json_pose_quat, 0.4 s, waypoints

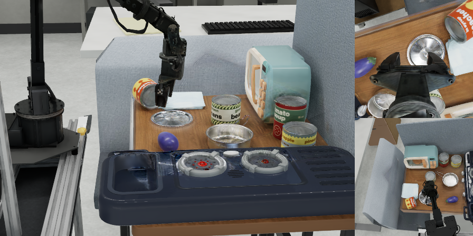R 260 87 72, -7 7 -99, 28 96 5, 51. Camera 203 -969 468, 7 92 -39, 100 -8 0
{"arm": {"position": [0.260, 0.087, 0.072], "rotation": [0.042, -0.143, -0.988, -0.031], "gripper": 0.051}}

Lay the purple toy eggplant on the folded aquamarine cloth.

{"arm": {"position": [0.258, 0.008, 0.084], "rotation": [0.018, -0.443, -0.896, -0.017]}}
